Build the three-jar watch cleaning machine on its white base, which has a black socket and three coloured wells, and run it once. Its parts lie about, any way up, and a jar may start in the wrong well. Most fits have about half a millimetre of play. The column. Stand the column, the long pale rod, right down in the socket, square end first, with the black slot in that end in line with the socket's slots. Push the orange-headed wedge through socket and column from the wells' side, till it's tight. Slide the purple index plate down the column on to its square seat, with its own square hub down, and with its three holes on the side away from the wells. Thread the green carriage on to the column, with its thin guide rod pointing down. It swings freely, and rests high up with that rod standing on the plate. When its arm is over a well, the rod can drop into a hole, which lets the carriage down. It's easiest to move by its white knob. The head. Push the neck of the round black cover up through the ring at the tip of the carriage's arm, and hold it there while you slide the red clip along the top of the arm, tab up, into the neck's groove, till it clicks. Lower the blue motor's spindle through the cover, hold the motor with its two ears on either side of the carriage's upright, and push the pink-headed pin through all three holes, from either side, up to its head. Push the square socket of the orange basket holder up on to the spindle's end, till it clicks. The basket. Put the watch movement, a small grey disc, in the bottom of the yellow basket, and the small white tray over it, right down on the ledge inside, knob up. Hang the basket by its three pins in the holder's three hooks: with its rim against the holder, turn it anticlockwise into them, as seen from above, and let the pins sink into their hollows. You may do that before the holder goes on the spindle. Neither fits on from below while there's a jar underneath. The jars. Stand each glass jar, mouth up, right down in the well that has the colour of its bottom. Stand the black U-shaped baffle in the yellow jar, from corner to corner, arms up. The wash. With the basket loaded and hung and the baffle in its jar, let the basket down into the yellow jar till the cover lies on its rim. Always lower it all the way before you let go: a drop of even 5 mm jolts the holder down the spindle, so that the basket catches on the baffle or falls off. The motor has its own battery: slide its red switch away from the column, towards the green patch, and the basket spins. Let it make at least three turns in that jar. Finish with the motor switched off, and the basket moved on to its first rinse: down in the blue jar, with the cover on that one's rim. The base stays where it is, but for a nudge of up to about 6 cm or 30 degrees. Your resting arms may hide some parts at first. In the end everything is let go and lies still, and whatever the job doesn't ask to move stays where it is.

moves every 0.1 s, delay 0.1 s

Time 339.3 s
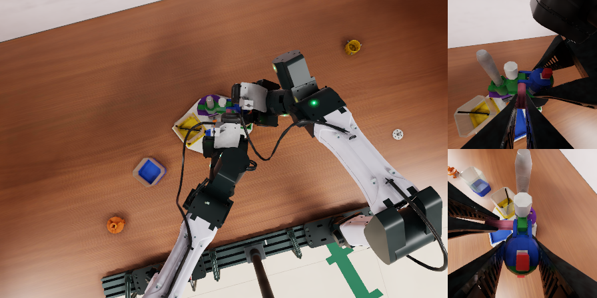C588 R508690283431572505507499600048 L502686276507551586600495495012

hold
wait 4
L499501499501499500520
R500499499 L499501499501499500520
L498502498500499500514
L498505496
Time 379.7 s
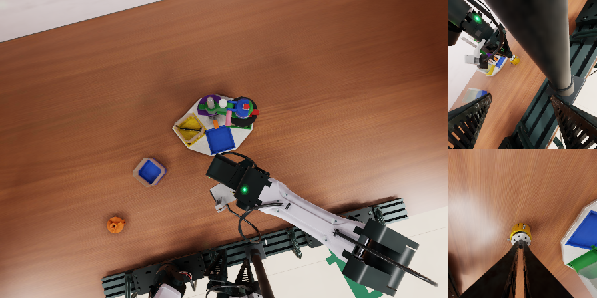C588 R514714235500600501450499587007 L507702188521544587567559454094

hold
hold
hold
hold
R500501501
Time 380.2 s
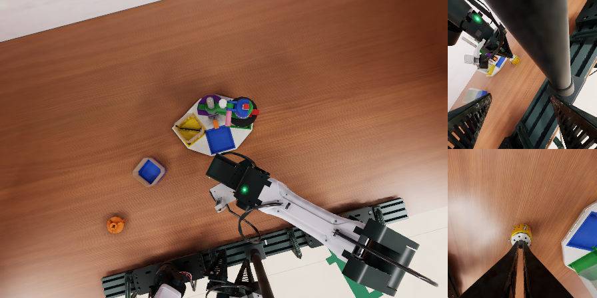C588 R514714235499600500450499587007 L507702188521544587567559454094

R500503500499500501500
R500505500
R500506499499499501500
R501507499
R501509499
R501509499
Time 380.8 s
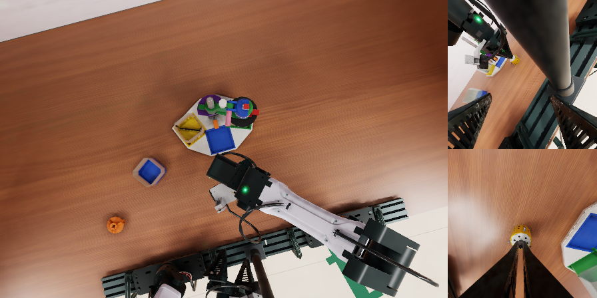C588 R514715235498600500450499586007 L507702188521544587567559454094

R501509499
R501509499
R501509499
R501509499
R502509499
R502509499
R501509499
R501509499
R501509499
R502509499
R501509499
R501509499
R496493502500500503500
R490477505502500507500
R490472505502500507500
R490468505503500506500
R489467507503500506500
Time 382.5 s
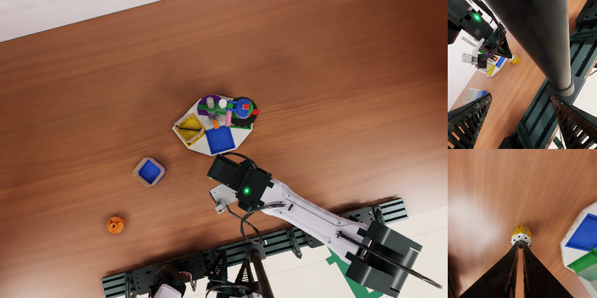C588 R514713234497600500449499586007 L507702188521544587567559454094

R489468507503500506500
R491481506502500504500
R493493506501500502500
R498502504500500500500
R503510501499500499500
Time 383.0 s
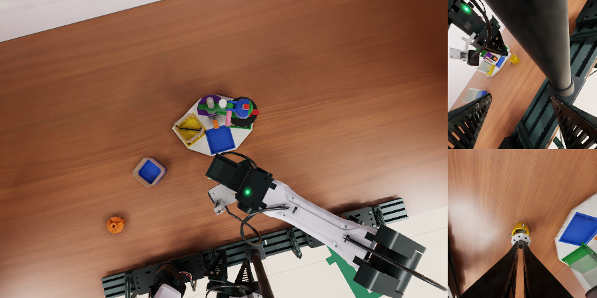C588 R513709235496600499449499586007 L507702188521544587567559454094

R502508501
R504505501
R502501502
R501500502
R501500502
